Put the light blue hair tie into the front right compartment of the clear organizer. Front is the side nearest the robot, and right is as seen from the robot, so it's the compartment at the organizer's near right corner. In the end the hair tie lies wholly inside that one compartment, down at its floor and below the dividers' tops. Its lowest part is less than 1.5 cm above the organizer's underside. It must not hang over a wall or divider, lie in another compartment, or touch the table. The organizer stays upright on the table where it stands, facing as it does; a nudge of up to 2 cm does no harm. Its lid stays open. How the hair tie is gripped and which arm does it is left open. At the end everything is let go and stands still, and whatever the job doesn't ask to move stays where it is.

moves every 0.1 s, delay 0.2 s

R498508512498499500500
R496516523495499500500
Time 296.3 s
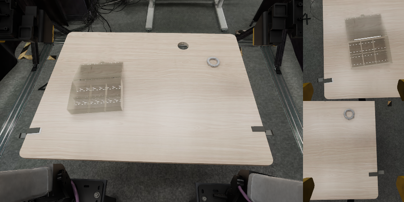C559 R571565325500589547600501498094 L436564328502588547600498498094

R494524534493498499500
R494526540493498499500
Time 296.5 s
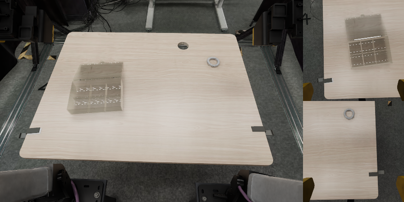C559 R571567327499590544600501498094 L436564328502588547600498498094

R495522541495499498500
R498510531
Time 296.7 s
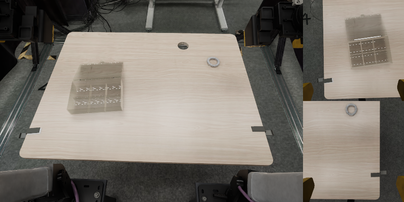C559 R569573333497593537600502501094 L436564328502588547600498498094

R497511530499500498460
R496514531498500499460
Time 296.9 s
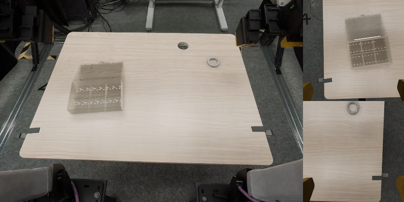C559 R569577338498594534600502502094 L436564328502588547600498498094

R495520537496499499460
R496518530497500499475
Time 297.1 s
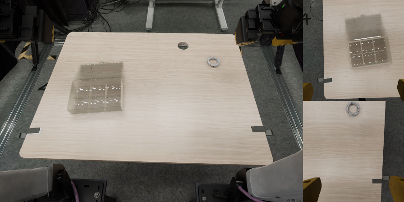C559 R568579342498595532600501502056 L436564328502588547600498498094

R496519528496500499484
R495518528496499498500
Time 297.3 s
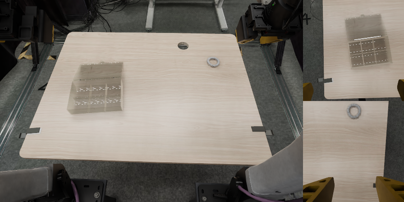C559 R567584347498596528600502503035 L436564328502588547600498498094

R494522534495499498500
R495521525495499499500
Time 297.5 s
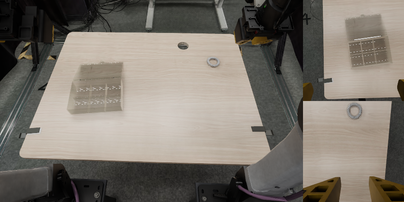C559 R567586351498596527600501503032 L436564328502588547600498498094

R495524523495499499500
R495523524495499499500
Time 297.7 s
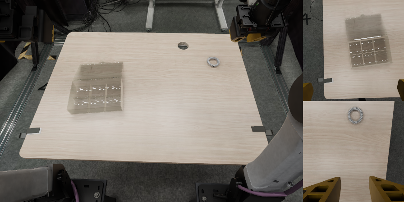C559 R566591356498597523600501504032 L436564328502588547600498498094

R494526530494499499500
R494523522494499499500
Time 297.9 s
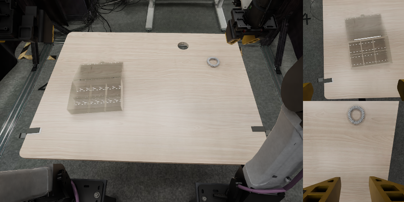C559 R566594359498598521600501505032 L436564328502588547600498498094

R495528517492499499500
R495528516492499499500
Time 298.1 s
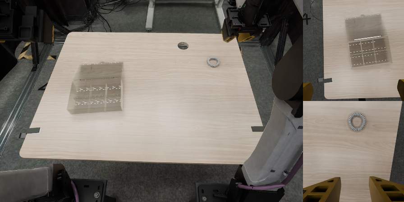C559 R565599365498598519600501506032 L436564328502588547600498498094

R494531523492498499500
R494528515492498499500
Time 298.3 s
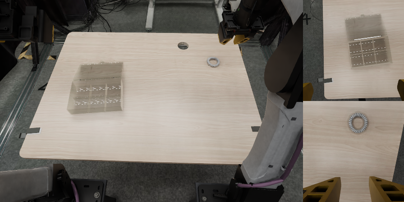C559 R565602368498599516600501506032 L436564328502588547600498498094

R493531512491498499500
R494532510490498499500
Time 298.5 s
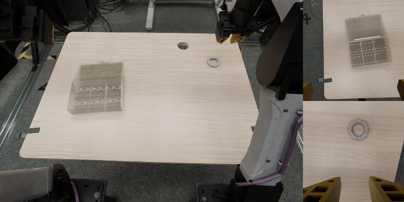C559 R564607373498599513600501507032 L436564328502588547600498498094

R494532515491498498500
R494531509491498499500
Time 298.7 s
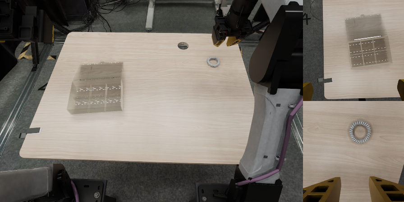C559 R563611375498599511600501507032 L436564328502588547600498498094

R495529502492498499500
R495523499494498499500
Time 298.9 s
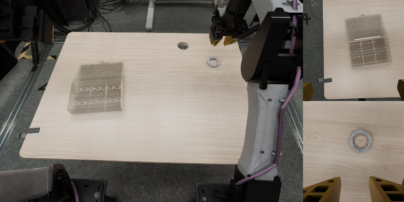C559 R563617380498600509600501508032 L436564328502588547600498498094

R496519502497499499500
R496519504498498499500
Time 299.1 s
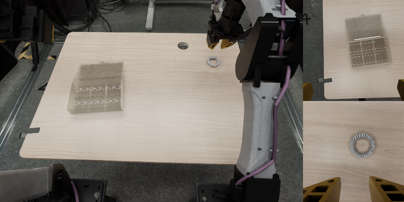C559 R563620380498600505600501508032 L436564328502588547600498498094

R496519505
R496516504
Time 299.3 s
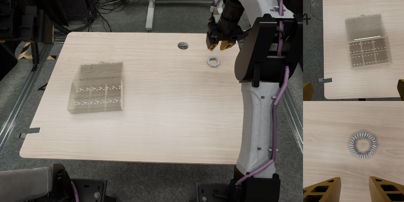C559 R562621380498600505600501508032 L436564328502588547600498498094

R496516503498499499500
R496514503
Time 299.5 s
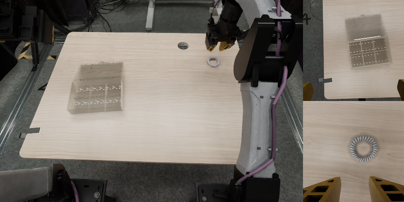C559 R562623381498600505600501509032 L436564328502588547600498498094

R496514503
R496515503
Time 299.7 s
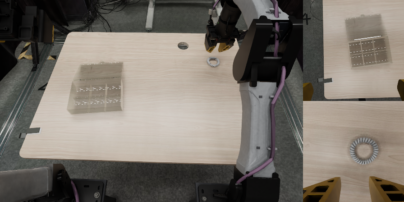C559 R562625382498600505600501509032 L436564328502588547600498498094

R496514503
R497512502
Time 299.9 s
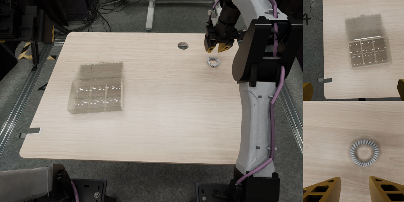C559 R562626382498600505600501509032 L436564328502588547600498498094

R497509501
R497506500
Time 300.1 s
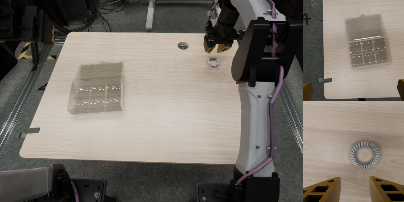C559 R562627383498600505600501509032 L436564328502588547600498498094

R497505499
R497506499
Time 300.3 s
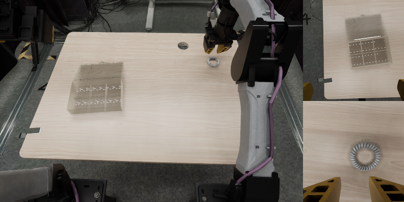C559 R562627383498600505600501509032 L436564328502588547600498498094

R497506498
R498505499
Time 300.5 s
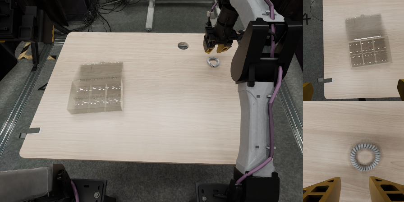C559 R562627383499600505600501509032 L436564328502588547600498498094

R500502499
hold
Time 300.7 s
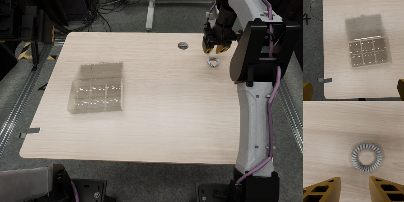C559 R561629383499600504600501510032 L436564328502588547600498498094

R501499498
R501499498
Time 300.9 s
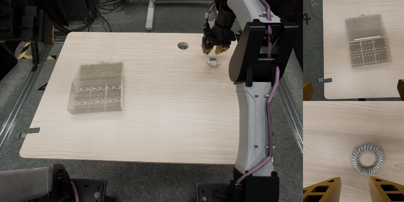C559 R561629383499600505600500510032 L436564328502588547600498498094

R501499498
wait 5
R500498500
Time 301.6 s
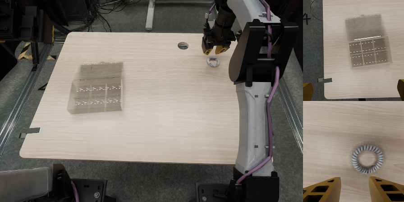C559 R561629383499600504600500510032 L436564328502588547600498498094

R500497501
R500497501
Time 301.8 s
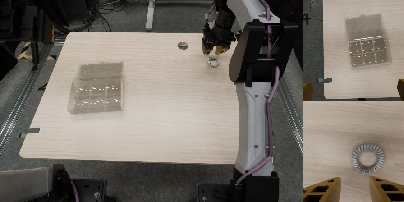C559 R561630383499600503600500510032 L436564328502588547600498498094

R500505501499500500500
R500513501
R500521501497499500500
R500528501496499500500
R500529501496499500500
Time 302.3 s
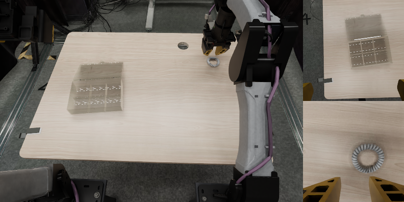C559 R561630382499600503600501510032 L436564328502588547600498498094

R499528502497499500500
R500523503
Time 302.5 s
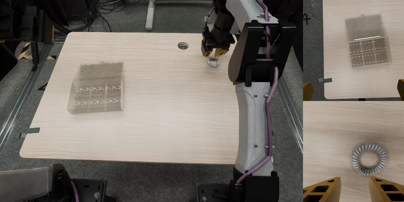C559 R561634382499600500600501510032 L436564328502588547600498498094

R500521503
R500520502
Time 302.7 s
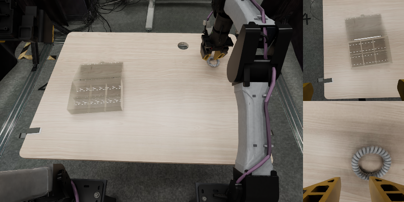C559 R561636382499600500600501510032 L436564328502588547600498498094

R500518502
R500517503
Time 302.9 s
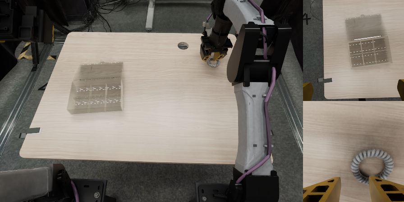C559 R561638382499600499600501510032 L436564328502588547600498498094

R500518502
R500516502
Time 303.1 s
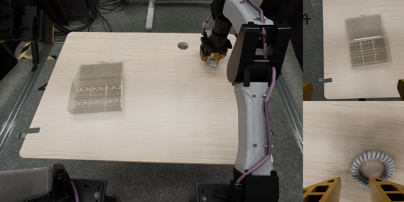C559 R561639382499600499600501510032 L436564328502588547600498498094

R500515502
R499515501
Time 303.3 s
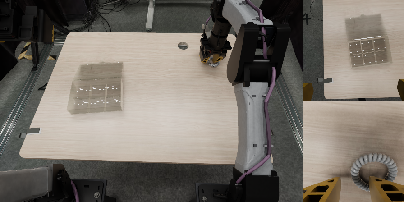C559 R561640382499600500600501510032 L436564328502588547600498498094

R500511501
R499511501
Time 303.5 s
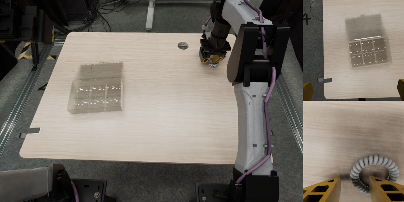C559 R561641382499600499600501510032 L436564328502588547600498498094

R499511500
R499510500
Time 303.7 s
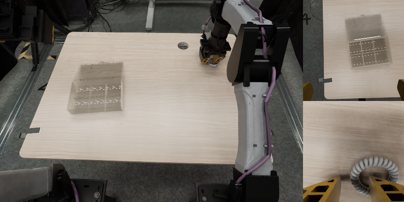C559 R561641382499600500600501510032 L436564328502588547600498498094

R500509500
R500508500
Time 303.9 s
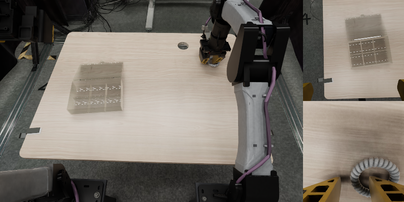C559 R561641382499600500600501510032 L436564328502588547600498498094

R500506499
R500505499
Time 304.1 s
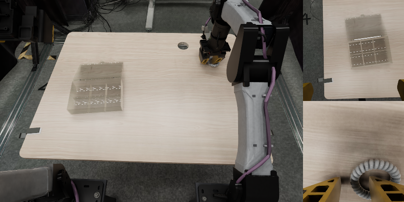C559 R561642382499600500600501510032 L436564328502588547600498498094

R500505499
R500505499
R500505499
R500505500
R500505499
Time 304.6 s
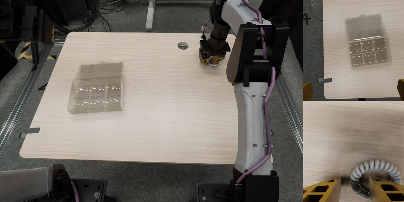C559 R561642382499600500599501511032 L436564328502588547600498498094

R500505500
R499505500
R500505499
R500505500
R500503500
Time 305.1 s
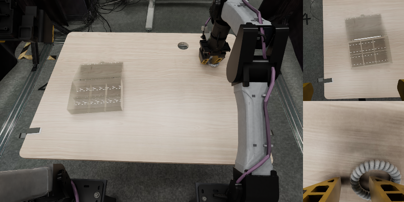C559 R561642382499600499599501511032 L436564328502588547600498498094

R500501500
R500500500499500500469
R500501499499500500469
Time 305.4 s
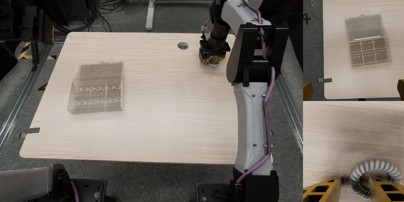C559 R561642382499600499599501511032 L436564328502588547600498498094

R499501498498500500487
R499501497498500500490
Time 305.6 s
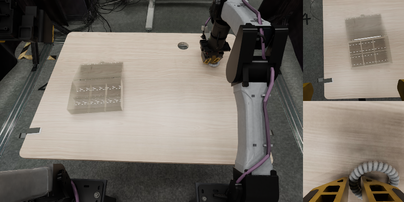C559 R561642383500600500599500511011 L436564328502588547600498498094

R499501497498500500490
R498501497499500501490
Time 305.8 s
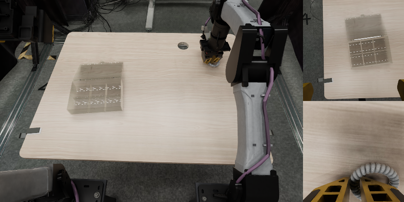C559 R561642383500600499599500511011 L436564328502588547600498498094

R497493497
R496485496
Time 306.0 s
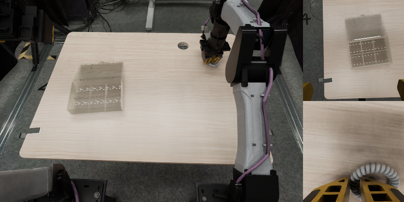C559 R561642383500600499599500511011 L436564328502588547600498498094

R488473492
R479460489
R463449481
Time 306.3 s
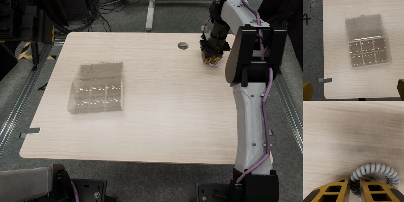C559 R561642383500600498599500511011 L436564328502588547600498498094

R449437475501501503491
R458438481503501503491
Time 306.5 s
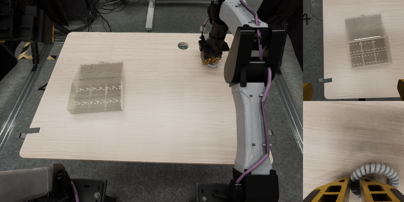C559 R558642381501600495599500512011 L436564328502588547600498498094

R463437488507503505491
R469444488508504505491
